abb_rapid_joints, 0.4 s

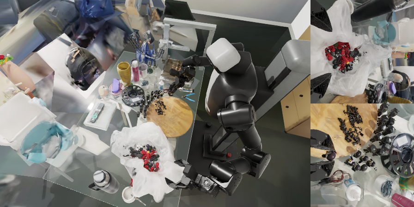R joints 9 -41 6 -135 -93 66 -62, 337 -202 99, 49 9 -87, 18 -98 0, 22. L joints 33 8 61 -140 1 45 -77, 263 446 222, 75 -31 -59, -38 -92 0, 92. Camera 302 651 1172, 10 -55 -83, -98 -19 0
T_ROB_R: MoveAbsJ [9.1,-40.6,5.9,-135.5,-92.6,65.8,-61.7], vmax, fine, tool0;
T_ROB_R: g_MoveTo 22.1;
T_ROB_L: MoveAbsJ [33.5,7.9,61.0,-140.3,1.1,45.0,-77.0], vmax, fine, tool0;
T_ROB_L: g_MoveTo 92.4;

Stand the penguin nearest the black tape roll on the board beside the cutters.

T_ROB_R: MoveAbsJ [17.7,-39.3,7.2,-143.6,-88.9,63.9,-64.2], vmax, fine, tool0;
T_ROB_R: g_MoveTo 11.2;
